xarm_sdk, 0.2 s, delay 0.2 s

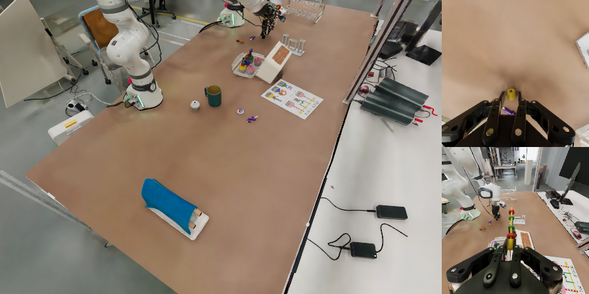R 473 -64 367, 7 78 -62, 100 -9 0, 17. L 289 408 17, -20 -17 -96, 63 -77 0, 35. Camera 861 -1148 858, -32 50 -81, 86 50 -3
right.set_servo_cartesian([472.7, -63.7, 366.7, -179.9, -51.4, 84.9])
right.set_gripper_position(160)
left.set_servo_cartesian([288.6, 407.6, 17.2, 179.8, 15.3, 39.3])
left.set_gripper_position(334)

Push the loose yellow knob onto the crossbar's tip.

right.set_servo_cartesian([472.5, -63.8, 366.7, -179.9, -51.3, 84.8])
right.set_gripper_position(1)
left.set_servo_cartesian([289.7, 408.1, 18.1, 179.7, 15.4, 39.4])
left.set_gripper_position(328)
